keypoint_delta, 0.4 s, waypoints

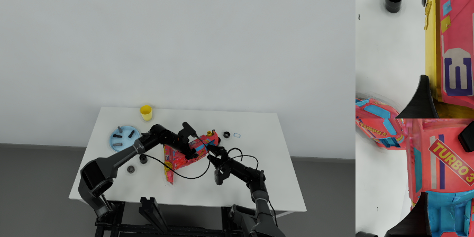R 141 792 363, -71 23 66, -14 -97 20, 69. L 59 792 374, 57 82 7, 50 -27 -83, 64. Camera 1023, -1 82 57, 100 1 0

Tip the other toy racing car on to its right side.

R509518502514507506540524535 L507506499485515546479499511
